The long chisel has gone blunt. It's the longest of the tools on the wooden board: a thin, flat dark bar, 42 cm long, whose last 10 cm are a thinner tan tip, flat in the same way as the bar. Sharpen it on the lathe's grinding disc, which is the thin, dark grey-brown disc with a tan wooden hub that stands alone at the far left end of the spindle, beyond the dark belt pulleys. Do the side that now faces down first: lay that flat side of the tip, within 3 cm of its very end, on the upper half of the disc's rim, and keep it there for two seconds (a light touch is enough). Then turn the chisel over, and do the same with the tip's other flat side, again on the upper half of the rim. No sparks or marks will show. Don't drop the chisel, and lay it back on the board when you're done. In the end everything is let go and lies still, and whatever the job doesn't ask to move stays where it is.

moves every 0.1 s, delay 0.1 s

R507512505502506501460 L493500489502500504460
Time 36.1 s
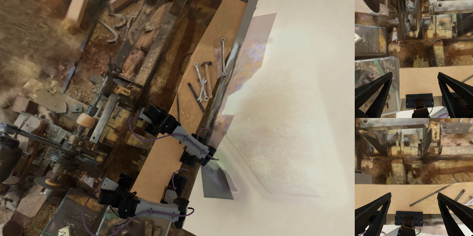C581 R466760290459590517542502591090 L425758208459589522545499589090

R515524511503513502460 L486501478504500509460
R517525512504515502474 L485500476505500510473
R517521517507518505494 L482497478506503513494
R514520520509519507500 L479493480507505516500
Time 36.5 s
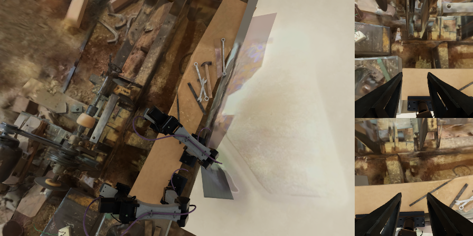C581 R471769291462590521550501586048 L423760200455587522541499591047

R513519519507518506500 L480494482507505515500
R514519521508519506500 L479493482507505516500
R513520523509520507500 L477492481507506518500
R513519520508518506500 L479492483506506516500
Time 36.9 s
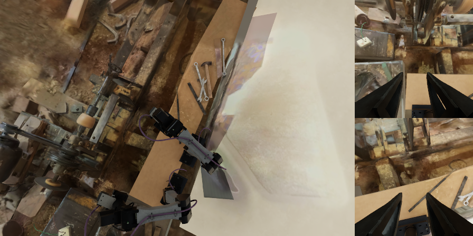C581 R477778295464588532564498577046 L417761191446580526540498592046

R515519521508519506500 L478491482506506517500
R515519524509520506500 L477490481507507518500
R514517521508519506500 L479493482506506516500
R515519521508519506500 L477495481506506516500
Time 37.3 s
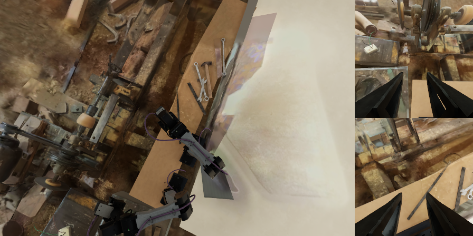C581 R483789298469585542577497564046 L412760182436571529539498592046

R515519523510521507500 L476494481507506518500
R515517521509519506500 L478494481506505516500
R516518522509520505500 L478493479506505517500
R516517525510521506500 L476491478506506518500
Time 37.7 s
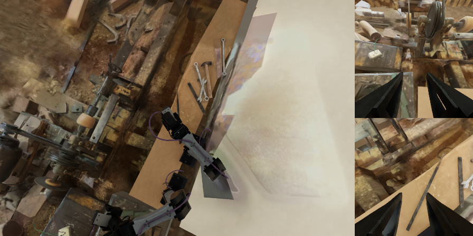C581 R489799302475583550587496550046 L407761174428561533539497592046

R515516522510519506500 L480492480506505517500
R516517522510519506500 L479492479506505517500
R515514523511519506500 L480491481505505517500
R515513523510519506500 L481491480505505516500
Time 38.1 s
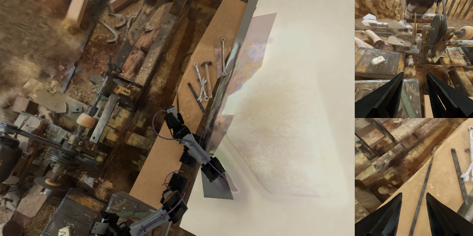C581 R494808306483580558594496534046 L401761166421550536540497592046

R509506519508514505500 L486492488504504513500
R507503518508512505500 L489492491504504511500
R507502516508511504500 L491492492504504510500
R509505514507511503500 L491494490504503509500
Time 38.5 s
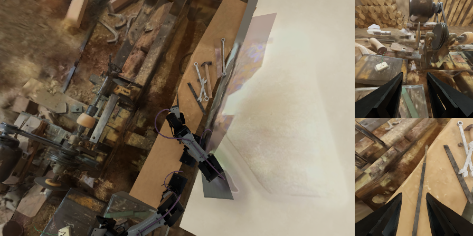C581 R498813309488576563598497522046 L396760161417541538541499591046

R508505512506510502500 L492496491504503508500
R507502512506509502500 L493496494504503507500
R506501511505508502500 L494496494504503507500
R507501511505508502500 L495497494503503506500
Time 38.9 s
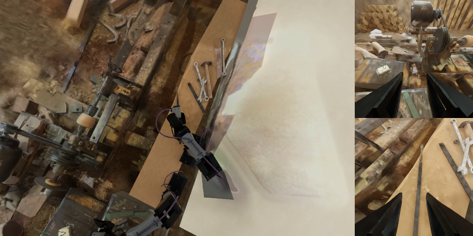C581 R500817311492574566599498514046 L394760157415535539542499591046

R507502510504507502500 L496498494503502506500
R507503509504507502500 L496498495503502505500
R505500507504506502500 L498498497503502504500
R503498506504504501500 L498498498503502503500
